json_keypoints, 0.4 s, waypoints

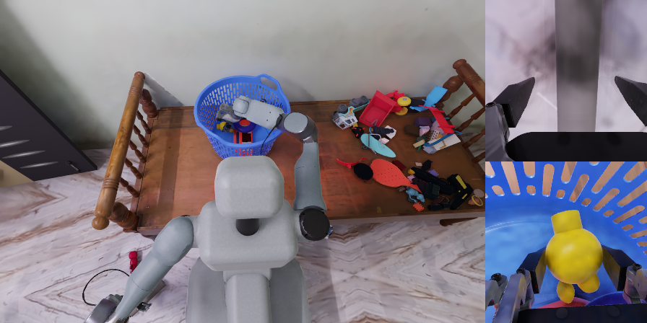R 690 89 41, 32 36 -88, 94 -21 26, 57. L -160 552 -363, 12 -14 -98, -75 -67 0, 90. Camera -196 26 1117, 51 -3 -86, -6 -100 0
{"right": {"points": [651.6, 45.3, 145.7, 653.4, 96.9, 30.7, 726.5, 80.5, 50.6]}, "left": {"points": [-175.1, 569.2, -245.7, -201.2, 515.4, -363.3, -119.2, 588.5, -363.7]}}

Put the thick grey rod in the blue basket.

{"right": {"points": [651.7, 45.2, 145.7, 640.6, 99.6, 27.2, 739.3, 77.5, 53.9]}, "left": {"points": [-175.1, 568.6, -245.5, -182.4, 532.6, -363.4, -138.8, 571.4, -363.5]}}
